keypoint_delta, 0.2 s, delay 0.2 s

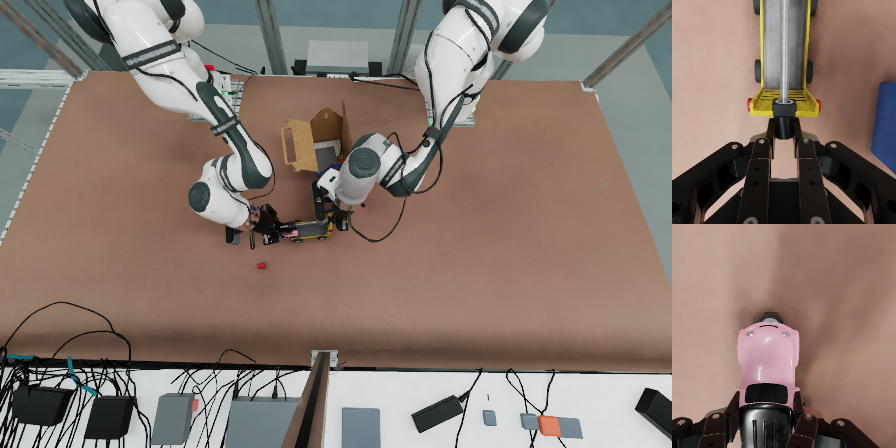R -192 881 272, 34 94 5, -14 0 99, 46. L 6 827 295, -17 99 -1, -14 -2 99, 20. Camera 932, 1 95 32, 100 -1 0

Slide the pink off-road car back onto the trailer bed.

R514490502475505535488505455 L500500500503500480497500520
